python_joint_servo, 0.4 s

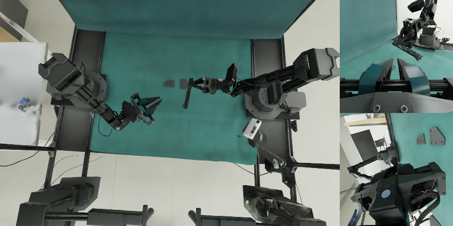R joints 4 -6 61 20 -41 69, 22 -73 151, 17 94 -30, 12 -32 -94, 7. L joints -42 13 42 -80 -83 36, -74 77 179, 58 -82 -1, -82 -58 -4, 9. Camera -313 13 1048, 21 1 -98, 6 -100 0
right.servo_j([0.064, -0.109, 1.061, 0.351, -0.715, 1.197])
right.gripper.move(0.007)
left.servo_j([-0.726, 0.219, 0.736, -1.389, -1.443, 0.633])
left.gripper.move(0.009)

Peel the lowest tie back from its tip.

right.servo_j([0.044, 0.017, 1.036, 0.383, -0.979, 1.314])
right.gripper.move(0.000)
left.servo_j([-0.706, 0.290, 0.636, -1.421, -1.476, 0.649])
